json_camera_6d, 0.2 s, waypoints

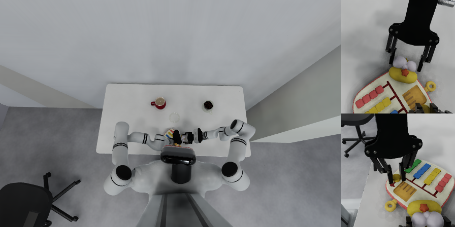R 108 194 1238, -70 21 68, 1 -95 31, 52. L 25 233 1197, 25 24 94, 23 93 -30, 16. Camera 1264, 0 -30 -95
{"right": {"position": [0.108, 0.194, 1.238], "rotation": [-0.713, -0.221, -0.665, 0.009, -0.952, 0.306], "gripper": 0.052}, "left": {"position": [0.025, 0.233, 1.197], "rotation": [0.940, -0.294, -0.172, 0.235, 0.926, -0.297], "gripper": 0.016}}

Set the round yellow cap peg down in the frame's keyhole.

{"right": {"position": [0.108, 0.194, 1.238], "rotation": [-0.714, -0.220, -0.665, 0.008, -0.952, 0.306], "gripper": 0.046}, "left": {"position": [0.025, 0.240, 1.201], "rotation": [0.941, -0.284, -0.183, 0.221, 0.928, -0.300], "gripper": 0.000}}
